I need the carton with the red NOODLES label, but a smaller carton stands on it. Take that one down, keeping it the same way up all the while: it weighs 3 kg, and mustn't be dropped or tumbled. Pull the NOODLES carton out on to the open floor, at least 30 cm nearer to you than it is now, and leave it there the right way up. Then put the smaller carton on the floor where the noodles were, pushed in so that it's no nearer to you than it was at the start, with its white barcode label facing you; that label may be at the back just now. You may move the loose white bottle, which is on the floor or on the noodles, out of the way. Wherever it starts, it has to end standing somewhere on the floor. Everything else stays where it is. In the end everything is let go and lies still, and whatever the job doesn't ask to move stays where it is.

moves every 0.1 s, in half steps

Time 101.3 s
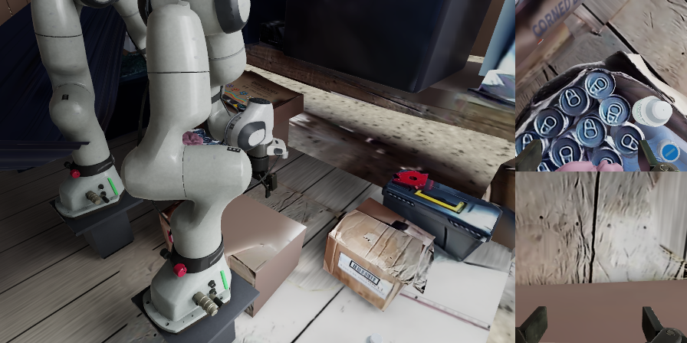C535 R501684478499600502577501436088e470522421 L453655570520598505503505400088e385517494

R511508509500502494500
R500500500500500500500
R500500500
hold
R505496509
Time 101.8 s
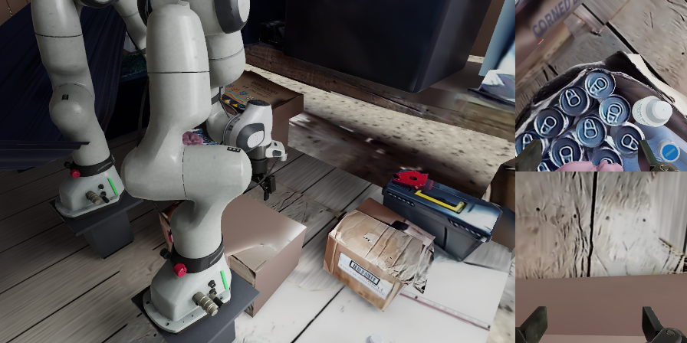C535 R500685476499600500577501436088e470522421 L453655570520598505503505400088e385517494

R508494515
R509492516
R510494515
R511496512
R509498510
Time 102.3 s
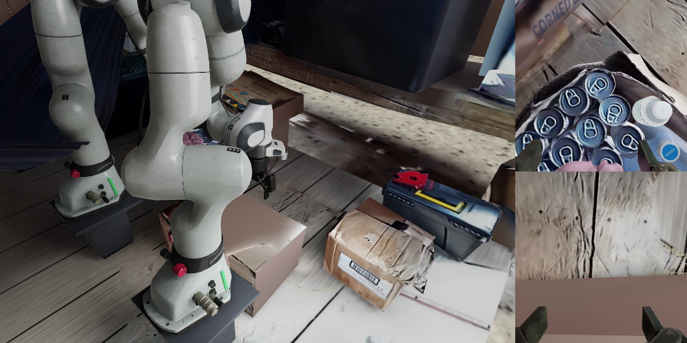C535 R500684477499600501577502436088e470522420 L453655570520598505503505400088e385517494

R508502509
R504502507
R502504506
R501504501
R501506501
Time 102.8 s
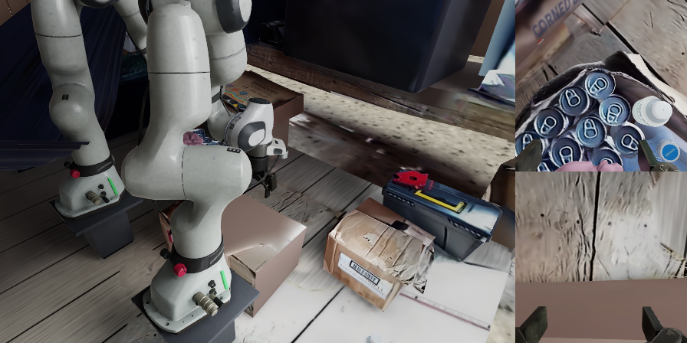C535 R501683478499600502577502436088e470522420 L453655570520598505503505400088e385517494

R501506499
R501506499
R501506499
R501506499
R501506499
R501506499
R501504501
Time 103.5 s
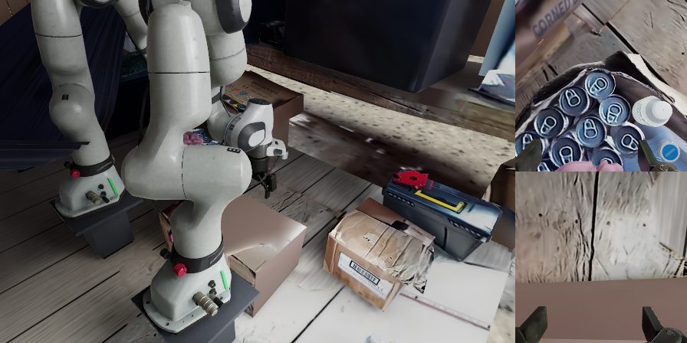C535 R501684477499600501577501436088e470522421 L453655570520598505503505400088e385517494

hold
hold
hold
hold
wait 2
R507490493500504500500
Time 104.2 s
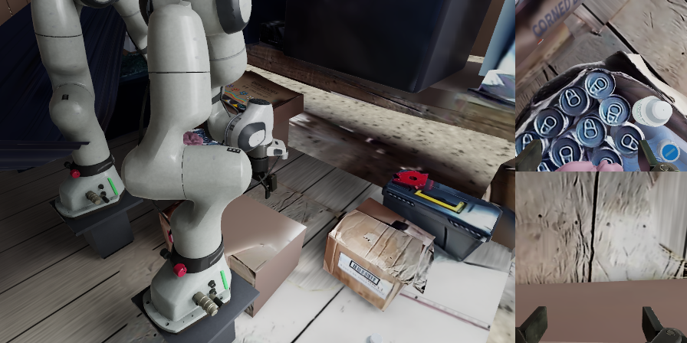C535 R501684478500600501577501436088e471522421 L453655570520598505503505400088e385517494

R518480490501506501500
R544456477503514503500
R569432466504522504500
R597416449507534507500
R610406437511542512500
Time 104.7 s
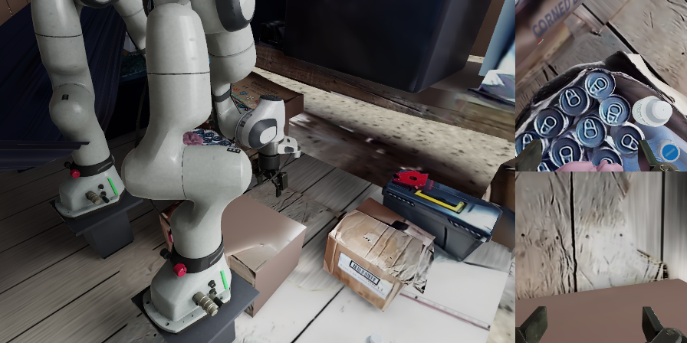C535 R514678475501600502568501427088e473520416 L453655570520598505503505400088e385517494

R622420424515550514500
R627438414516554515500
R630458409516556515500
R629470413516556515500
R632478420516554515500
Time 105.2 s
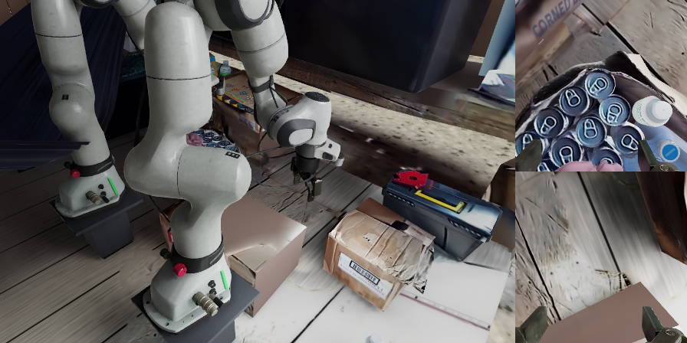C535 R539670460499600509541509409088e480517406 L453655570520598505503505400088e385517494

R639478431518554514500
R647482434518554514500
R653488434516556512500
R657494433515556514500
R658498435513554512500
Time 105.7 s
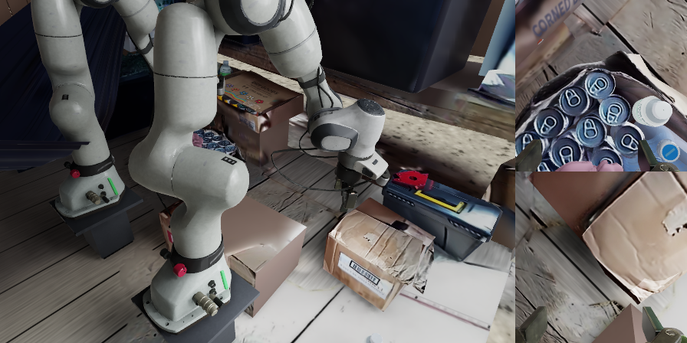C535 R567666445498598520503520402088e488519405 L453655570520598505503505400088e385517494

R661500435515554511500
R663500436515554511500e585550529
R660506430514552509500e591554524
R656510426515552508500
R647522418515548508500
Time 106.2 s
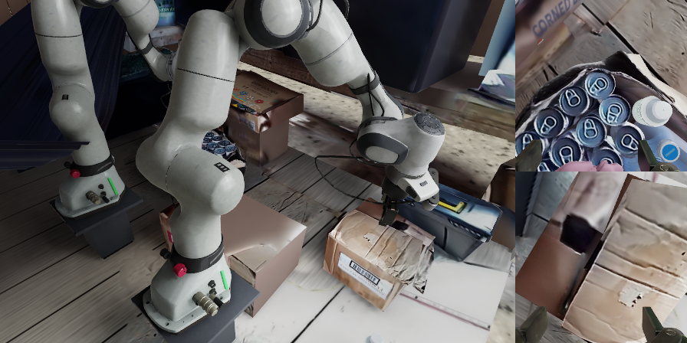C535 R598666427502596526465525410088e504528409 L453655570520598505503505400088e385517494

R640532411515544508500
R635540405514540507500
R635544402514538507500
R636546401514536507500
R638544399514536504500
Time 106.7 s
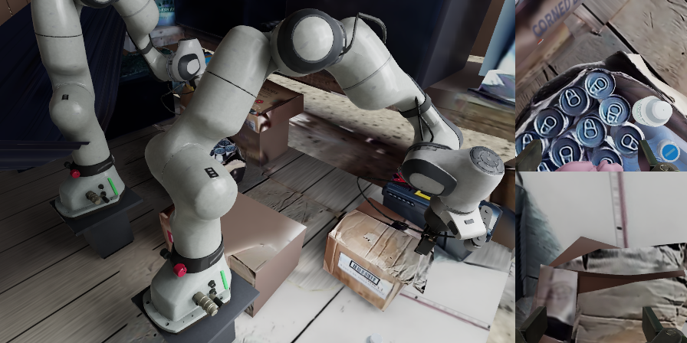C535 R618672408504595529444527422088e519539408 L453655570520598505503505400088e385517494

R633552409517532504500
R625560418518528505500
R598584445524518509500
R577608469528510510500e587634423
R550634499533502513500e580646418
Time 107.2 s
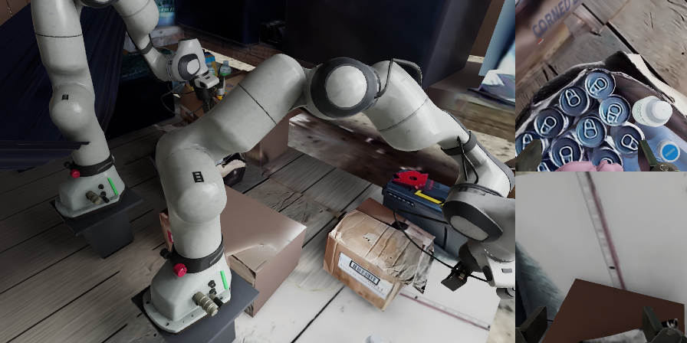C535 R635689390503593538430528435088e537561398 L453655570520598505503505400088e385517494

R530650519537496515500
R513646536540490515500
R504636547541488517500
R495612561541484517500
R489588569540484515500
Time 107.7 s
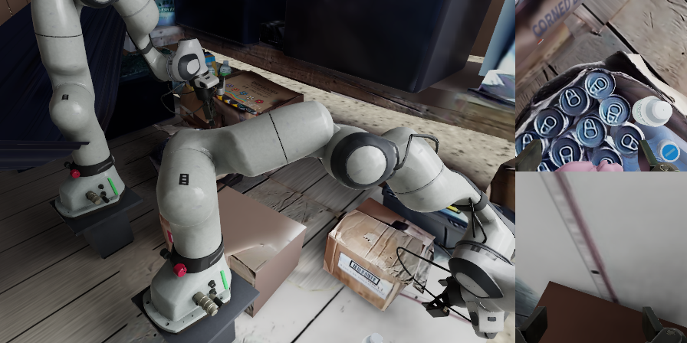C535 R629717395486582556428530438088e546588385 L453655570520598505503505400088e385517494

R486562571537486515500
R484542573535488515500
R488520564529490512500
R491506556525490510500
R496496541518492505500
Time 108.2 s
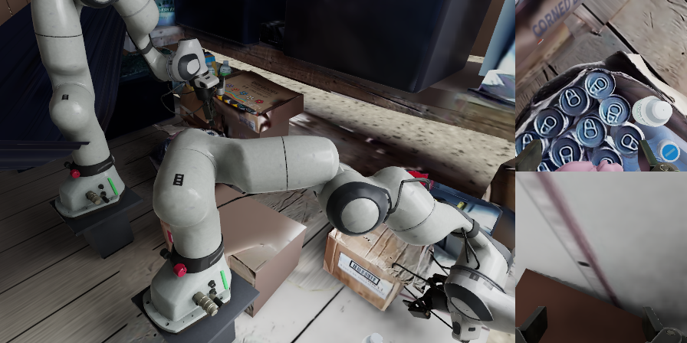C535 R622727406473569567428532438088e545608379 L453655570520598505503505400088e385517494

R502488530515494502500
R509484519511496501500
R511480512509498498500
R512480508507498496500
R511480506506498498500e498506486
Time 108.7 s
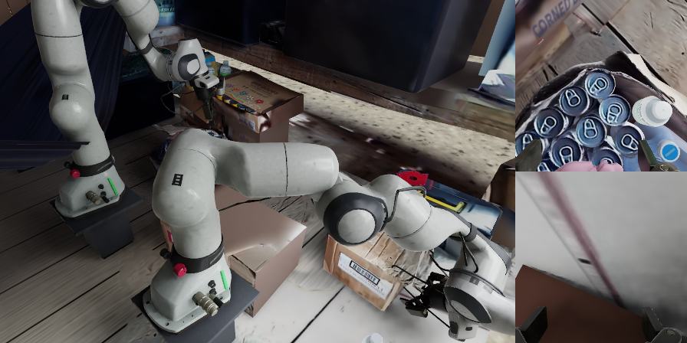C535 R622728408471567569429533438088e544612377 L453655570520598505503505400088e385517494

R512480508506498498500e498506486
R512480508507498496500
R513484502506500498500
R506490500
hold
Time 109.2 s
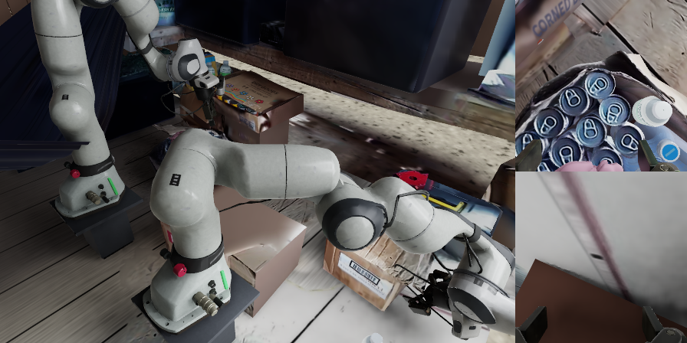C535 R624725409472565571429536439088e544613376 L453655570520598505503505400088e385517494

R496502504
R496506504
R497506503
R499504501
hold
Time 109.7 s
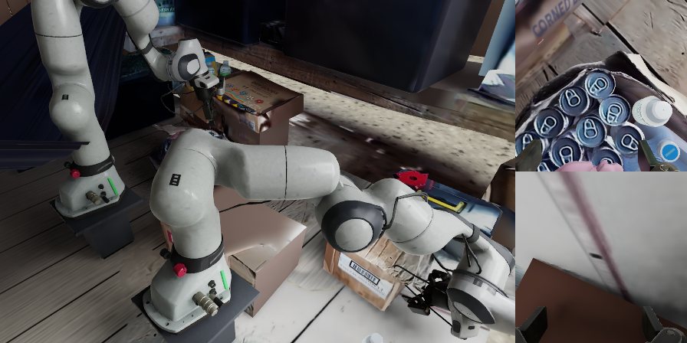C535 R623726409471565571429536439088e544614376 L453655570520598505503505400088e385517494

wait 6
R496498501
R494500505
R488500511
R483502517500498500500
R476506527
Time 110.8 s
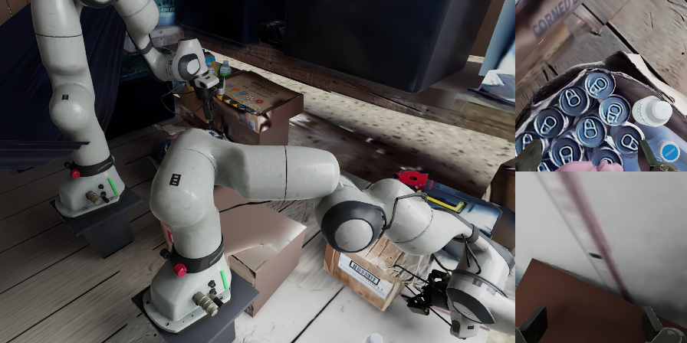C535 R623726410471564571429535439088e544614376 L453655570520598505503505400088e385517494

R473506532501496501500
R471506539
R468506542503496500500
R459508553504496502500
R448510565505496503500
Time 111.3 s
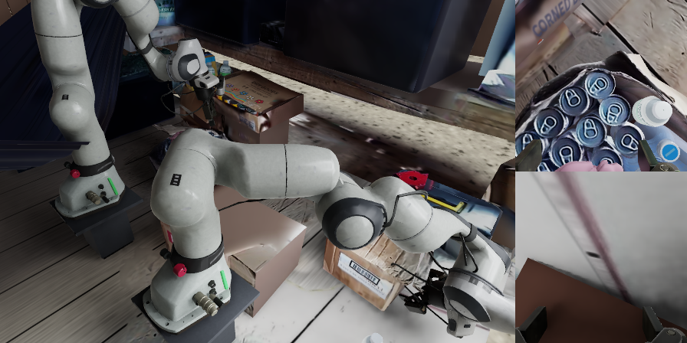C535 R622727411471565570429535439088e544612377 L453655570520598505503505400088e385517494

R436508575507496505500
R425508588508496506500
R415504597508496506500
R409504602509496508500e513418548
R404500603509498508500e510414547
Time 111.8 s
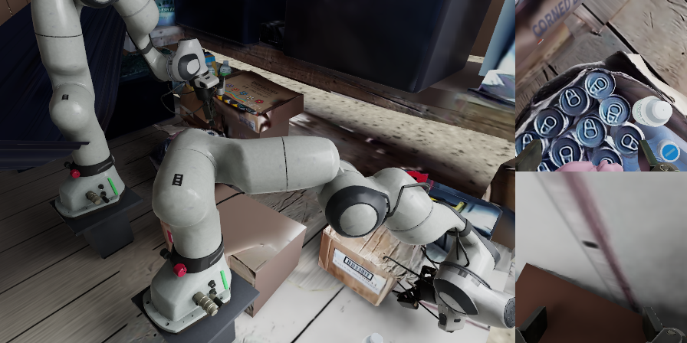C535 R618728417472565571428535439088e546606380 L453655570520598505503505400088e385517494

R403494602509498508500
R402492597508498506500
R402492595507498505500
R404494593507500505500
R401494593507502505500
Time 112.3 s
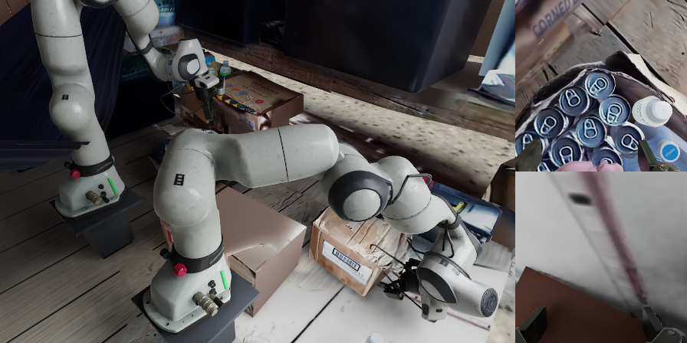C535 R611729425472564572427535441088e546599384 L453655570520598505503505400088e385517494

R401494593507502505500
R402494592507504505500
R402494592507504505500
R402494592505504506500
R401494590504504504500
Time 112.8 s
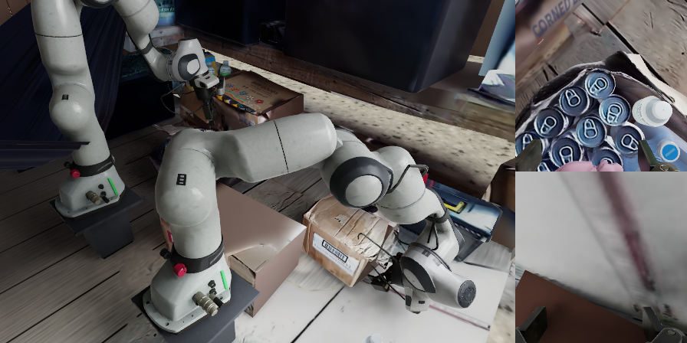C535 R604730433474563573426535443088e546593388 L453655570520598505503505400088e385517494

R401494590504504504500
R401490590504504504500
R401486590504504504500
R401486590505502503500
R395480598505504503500e489436542
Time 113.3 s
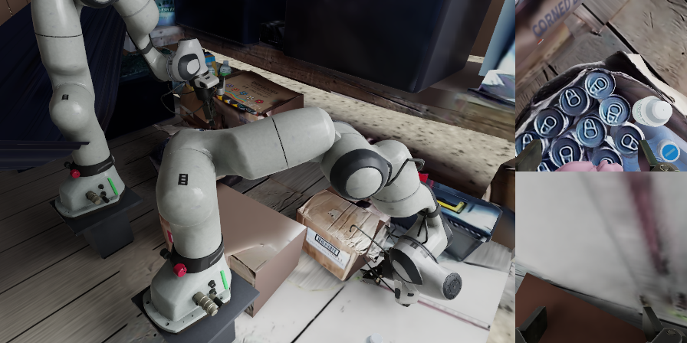C535 R600731439475563573425535444088e546590391 L453655570520598505503505400088e385517494

R394484594504504504500e489438542
R385480605505502506500e487438546
R383486601505502506500e487440546
R387488592505500506500e489448545
R388492588505500506500e489452545
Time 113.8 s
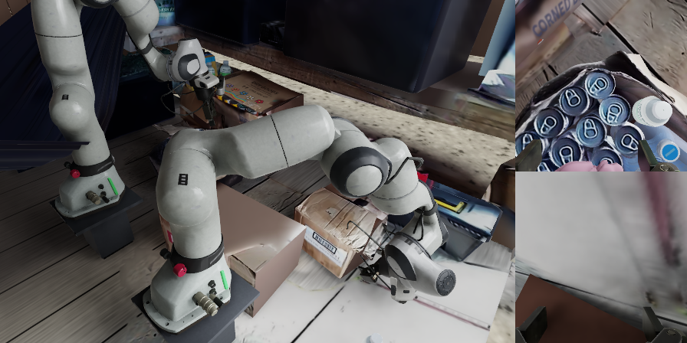C535 R599731442477564574425536445088e546589391 L453655570520598505503505400088e385517494

R381484598504500507500
R381488598505500509500e487448549
R377494590504500507500e487450549
R375492592504498507500
R387496587501498507500
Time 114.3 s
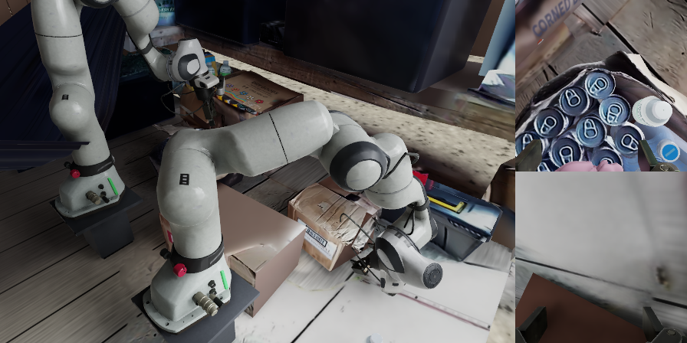C535 R594730449477562575424537447088e545587394 L453655570520598505503505400088e385517494

R394498583e487464546
R384500592500498506500
R387502587502496506500e487470549
R386506582502496506500e487472549
R384498584502496509500
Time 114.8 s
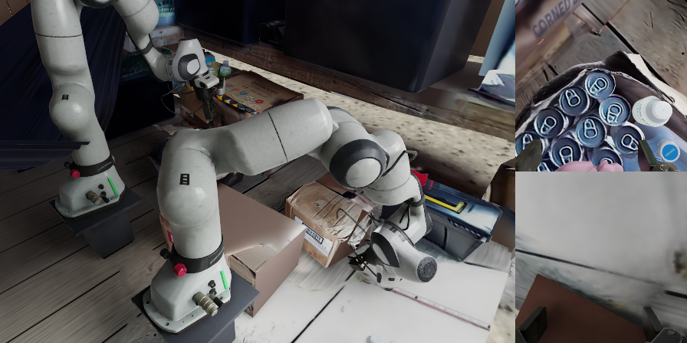C535 R593730453478563575424537447088e545586395 L453655570520598505503505400088e385517494

R374502593501496507500e484468554
R373506586501496507500e484472554
R376506586501496507500e484474557
R379510580501496507500
R371512590501496507500e484478560
